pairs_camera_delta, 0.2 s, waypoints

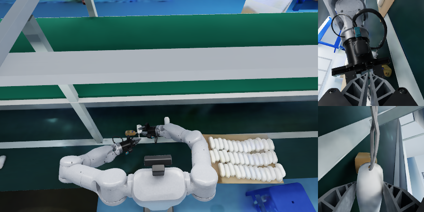R -150 191 1464, -91 3 41, -26 -82 -51, 30. L -142 239 1377, 81 -31 50, 1 86 51, 2. Camera 1390, 0 -55 -83

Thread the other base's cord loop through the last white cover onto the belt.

R: position x=+0 y=-13 z=+0 rotation rx=+3.1 ry=+5.5 rz=-2.5 grip=-14 | L: position x=-8 y=-9 z=+5 rotation rx=+0.5 ry=-2.8 rz=+3.1 grip=-2
